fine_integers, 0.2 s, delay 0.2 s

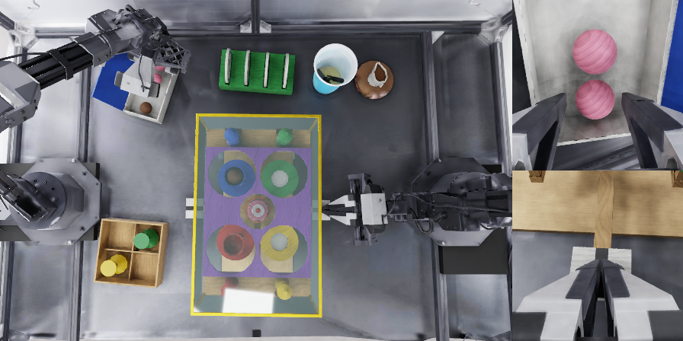R -20 -156 62, -6 84 -53, 100 6 0, 0. L 332 236 33, 5 16 -99, 28 95 17, 40. Camera -2 -7 865, 9 1 -100, 0 -100 -1
-1985,-15647,6238,-15509,-16504,-8508,0,33237,23608,3276,4448,30772,2628,4034

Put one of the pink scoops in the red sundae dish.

-1985,-15659,6216,-15514,-16513,-8496,0,33268,23778,2720,4333,30803,2640,3203
